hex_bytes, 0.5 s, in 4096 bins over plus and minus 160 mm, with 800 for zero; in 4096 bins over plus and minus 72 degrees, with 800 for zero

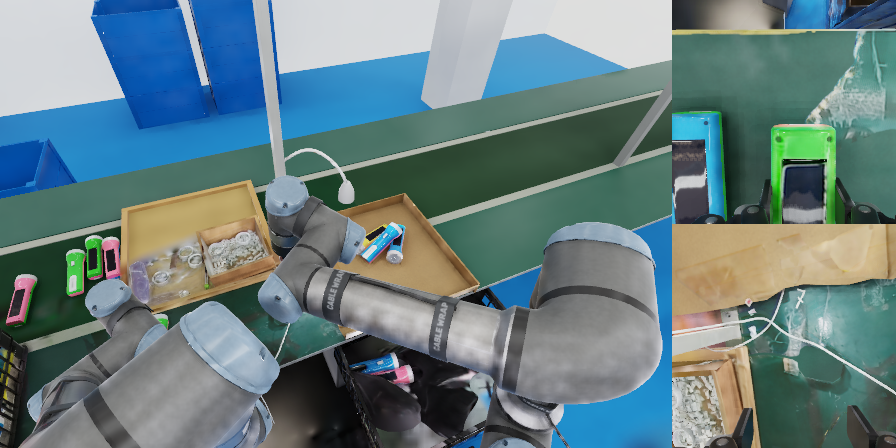R -110 714 554, -9 96 25, 27 26 -93, 66. L -441 904 394, -3 100 5, -92 0 -39, 41. Camera 962, 1 72 70, 100 -1 0

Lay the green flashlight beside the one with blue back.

8008008008008008003F680F7F88E67F780E7F9EC3
